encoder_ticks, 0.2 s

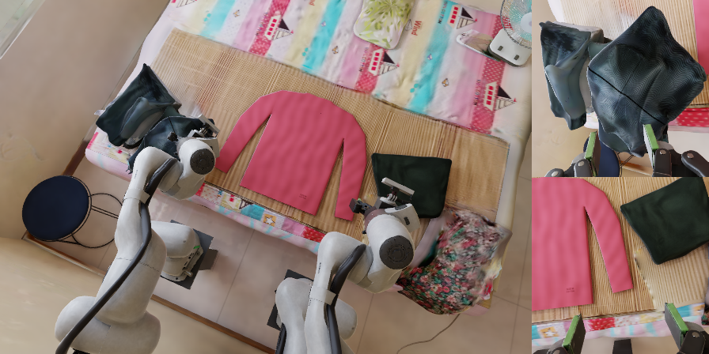R joints -3 -62 -7 -160 -4 127 -6, 354 -334 406, 48 -1 -88, 0 -100 1, 88. L joints 16 -57 -22 -167 21 130 0, 341 359 333, 29 56 -77, -7 -79 -61, 52. Camera 70 -92 1338, 25 11 -96, 38 -92 -1
2019,1339,1965,225,2007,3494,1984,88,2225,1398,1792,151,2283,3523,2047,52

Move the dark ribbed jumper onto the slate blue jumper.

2019,1339,1965,225,2007,3494,1984,88,2229,1440,1665,162,2300,3497,1955,42
